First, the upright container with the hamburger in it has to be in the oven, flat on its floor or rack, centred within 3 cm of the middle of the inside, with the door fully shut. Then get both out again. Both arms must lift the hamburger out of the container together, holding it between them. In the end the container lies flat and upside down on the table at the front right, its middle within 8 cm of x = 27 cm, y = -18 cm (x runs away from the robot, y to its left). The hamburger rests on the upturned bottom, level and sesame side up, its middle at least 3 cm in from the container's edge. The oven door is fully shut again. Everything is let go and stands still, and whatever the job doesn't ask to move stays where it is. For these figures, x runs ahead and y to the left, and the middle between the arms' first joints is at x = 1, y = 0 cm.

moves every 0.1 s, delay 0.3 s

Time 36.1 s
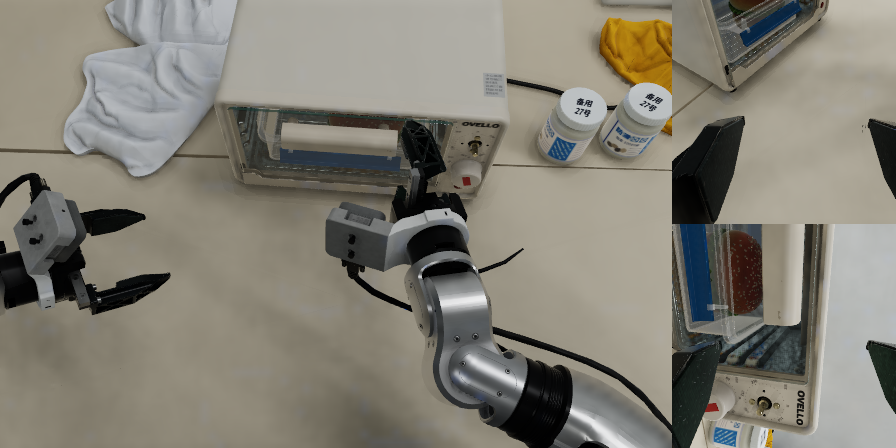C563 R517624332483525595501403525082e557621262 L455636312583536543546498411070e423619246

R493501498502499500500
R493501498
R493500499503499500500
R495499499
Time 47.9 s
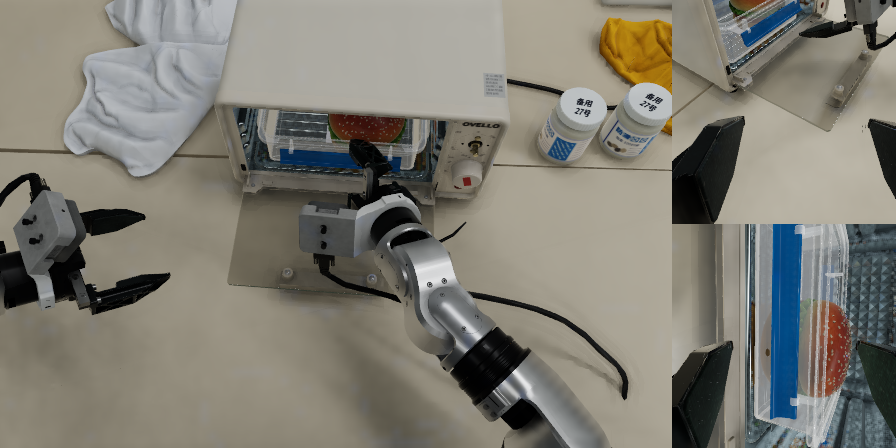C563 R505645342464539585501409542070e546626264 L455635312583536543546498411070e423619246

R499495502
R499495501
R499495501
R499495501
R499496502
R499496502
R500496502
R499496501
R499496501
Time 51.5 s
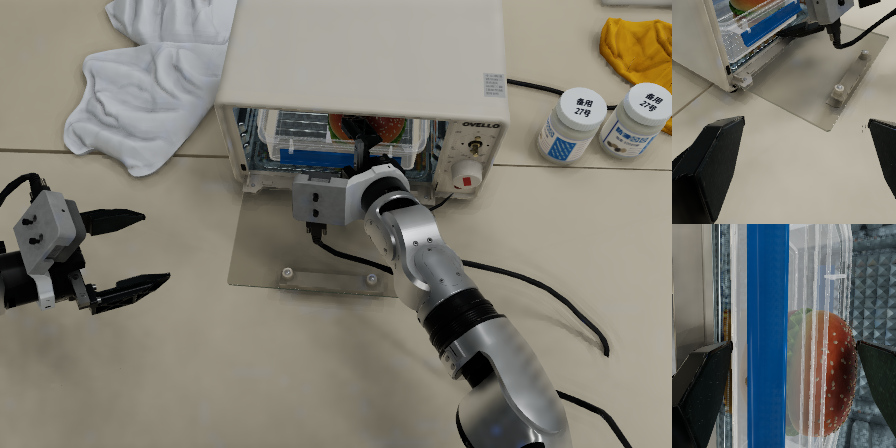C563 R503647352465539585502409542070e537621270 L455635312583536543546498411070e423619246

R500498501
R498497500
R498497501
R498497501500500501465
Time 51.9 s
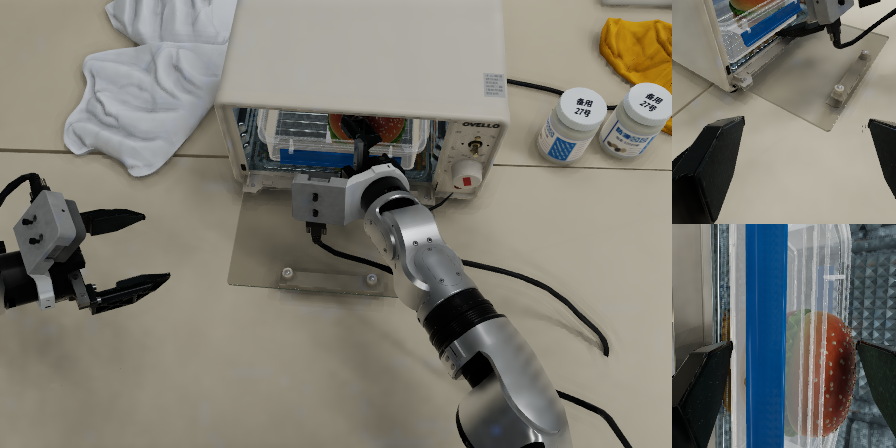C563 R503647352464539585502409542070e537621270 L455635312583536543546498411070e423619246

R499498501500500500465
R498496500500500501479
R498496501
R498496501
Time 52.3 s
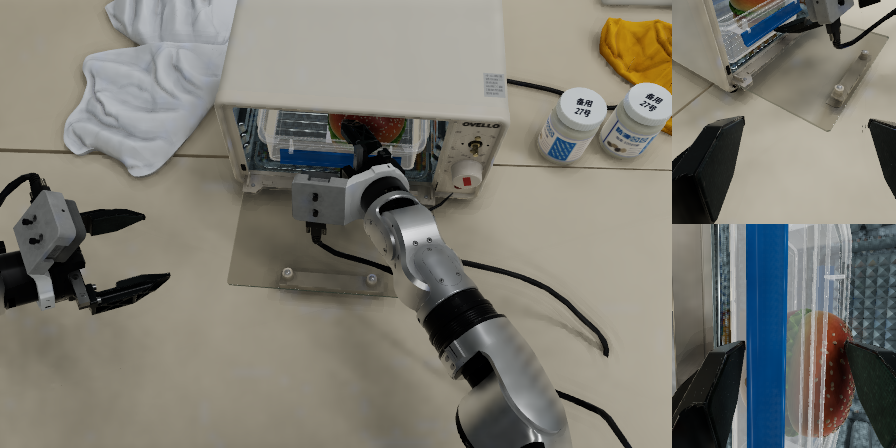C563 R503647352464539585502409542047e537621270 L455635312583536543546498411070e423619246

R499497501
R498496501501499500506
R498496501
R498496501
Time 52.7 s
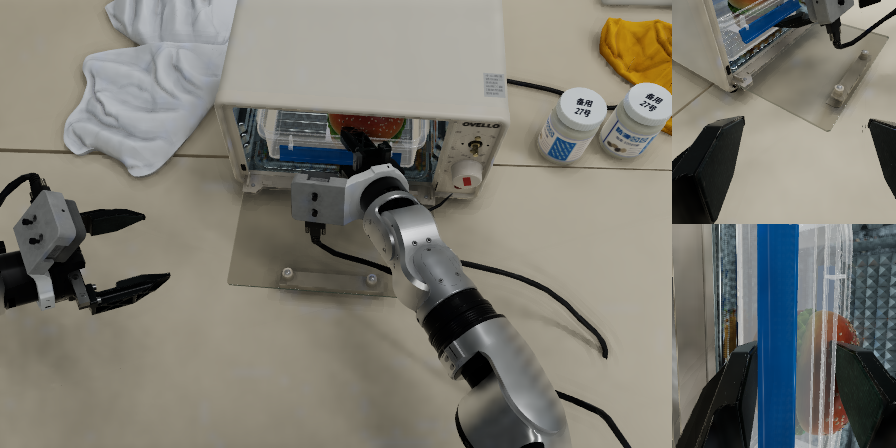C563 R503647352465540585502410543038e537621270 L455635312583536543546498411070e423619246

R499496501
R498496501
R499496501
R499496501
R499496501
R499496501
R499496501
R499496501
R499496501
R499497501
R500498501
hold
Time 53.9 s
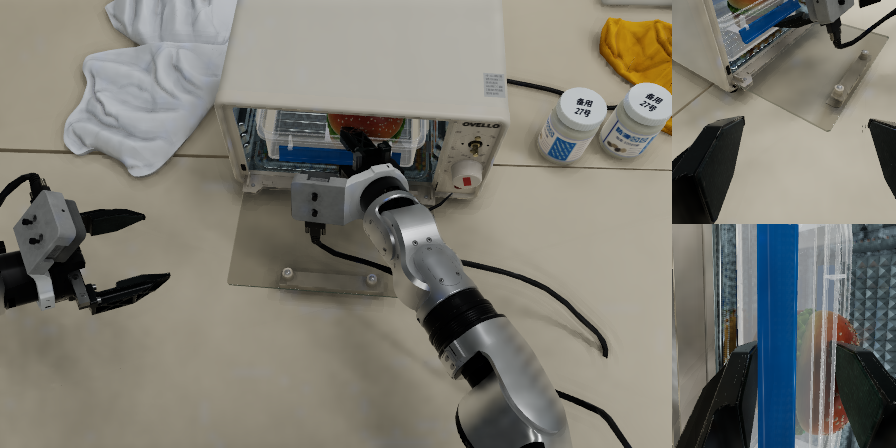C563 R503647352464540585502410543038e537621270 L455635312583536543546498411070e423619246

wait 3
R500497490
R499495479
R496494467
R492494461499499500500
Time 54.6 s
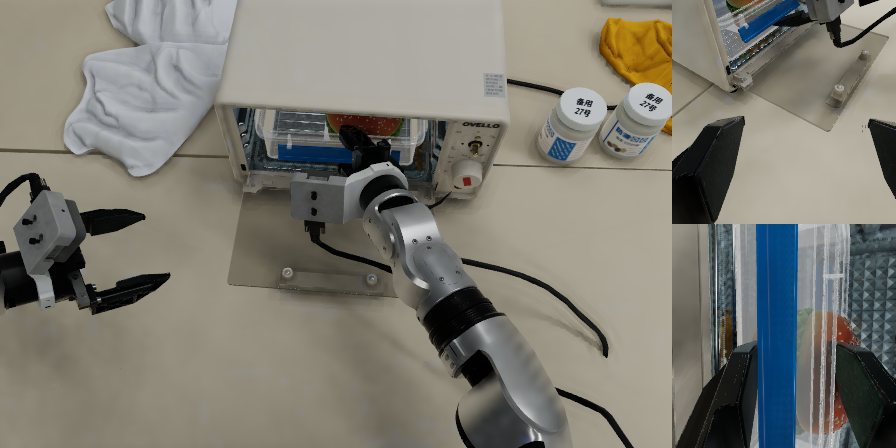C563 R503646351464539585502410543038e538621269 L455635312583536543546498411070e423619246

R493493469
R495494469
R497496465500501500500
R499497467
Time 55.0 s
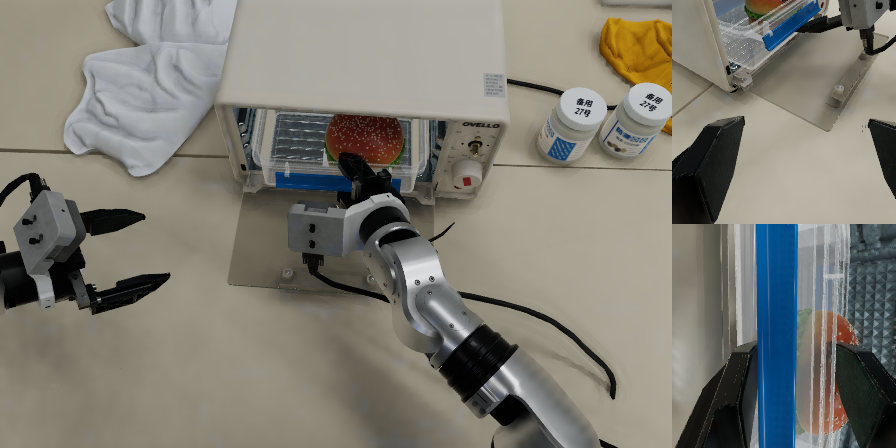C563 R502645339463541584502411545038e545627264 L455635312583536543546498411070e423619246

R498495466500501501500
R499496464499501501500
R499497467
R499496467
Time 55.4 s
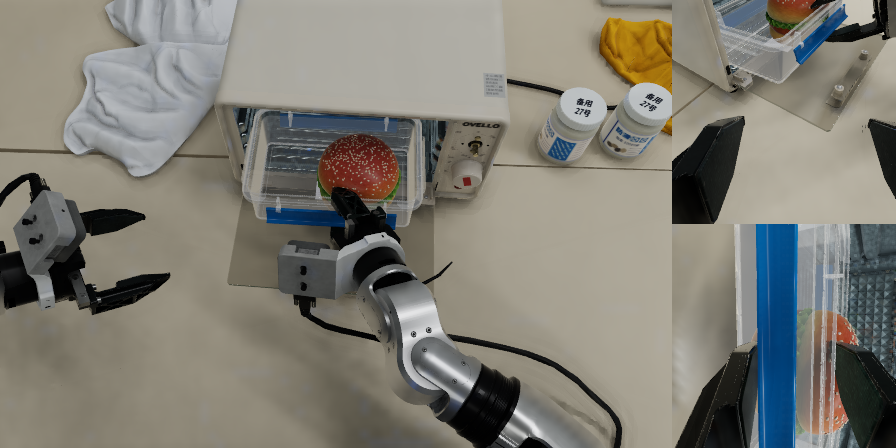C563 R500645329463542583502411546038e549630260 L455635312583536543546498411070e423619246

R501497467
R502498471
R502498476502503500500
R502499480503503500500
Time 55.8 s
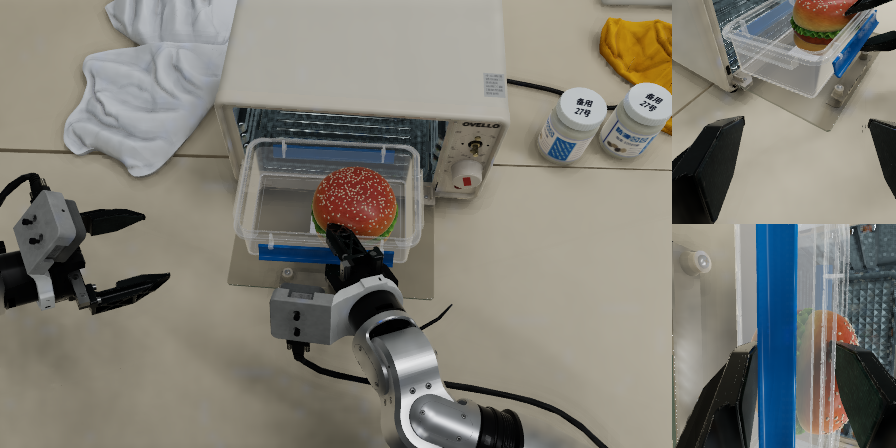C563 R499644317463543582502412547038e551633256 L455635312583536543546498411070e423619246

R503500482502504501500
R502500485502503501500
R502499488501502501500
R501501489
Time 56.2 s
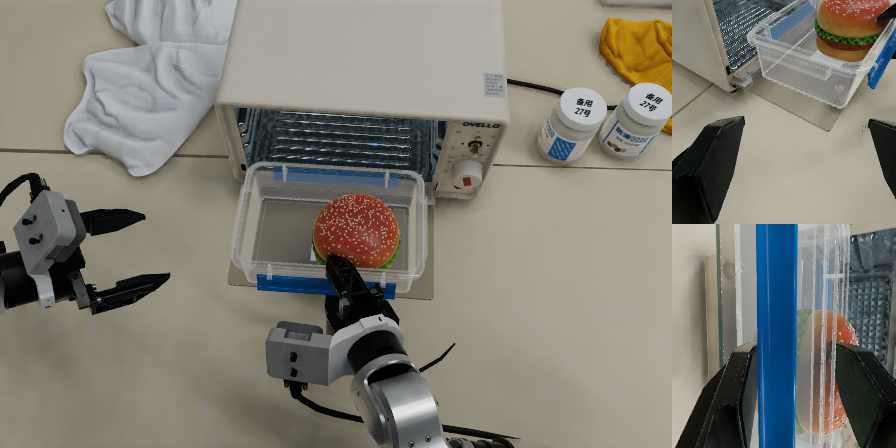C563 R499643309465542584502411545038e551634254 L455635312583536543546498411070e423619246

R501503490
R502504491
R501504491501502501500
R501502493e498510487
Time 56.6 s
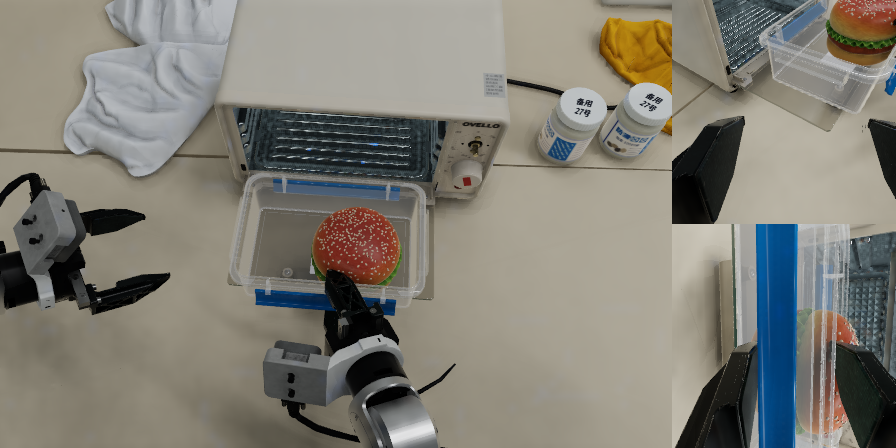C563 R499643305465541584503410545038e551635253 L455635312583536543546498411070e423619246

R501501495e498509488
R501499498
R502499500
R502499500
